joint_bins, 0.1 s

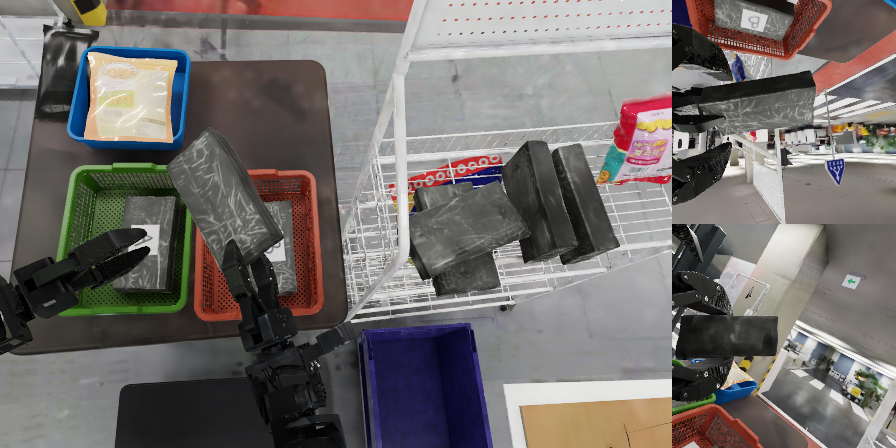R joints 36 -20 16 -118 -68 -14 16, 371 -137 183, 95 31 5, 19 -45 -87, 48. L joints 1 52 -35 -127 122 10 9, 371 -5 221, 51 -83 -24, 3 -26 97, 78. Camera 171 -218 867, 32 -10 -94, -5 -99 9

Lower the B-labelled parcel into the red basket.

127 126 130 132 162 117 117 9 128 128 128 128 128 128 128 203
